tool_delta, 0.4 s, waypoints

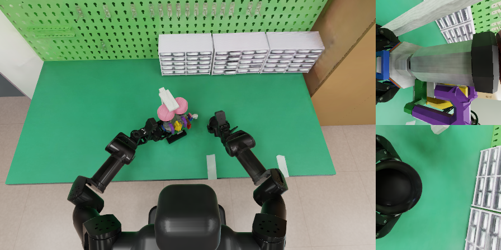R 162 1216 617, -17 67 73, 96 -6 28, 83. L -100 1119 546, 77 41 50, 51 8 -86, 56. Camera 1248, 0 89 45, 100 0 0

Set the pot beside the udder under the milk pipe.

R523440515518496489484 L500500500500500500487
